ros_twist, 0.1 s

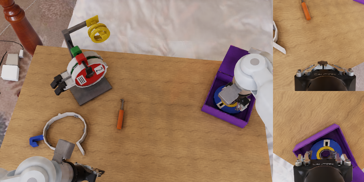R 641 -318 178, 18 -10 -98, 71 70 6, 55. L 320 101 155, 28 -41 -87, -26 -90 35, 0. Camera 154 -41 1076, 47 8 -88, 16 -99 0

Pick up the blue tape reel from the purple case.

right_twist: {linear: {x: 0.011, y: -0.053, z: -0.009}, angular: {x: -0.04, y: 0.01, z: -0.10}}
right_gripper: {position: 0.056}
left_twist: {linear: {x: 0.000, y: 0.000, z: 0.000}, angular: {x: 0.00, y: 0.00, z: 0.00}}
left_gripper: {position: 0.000}
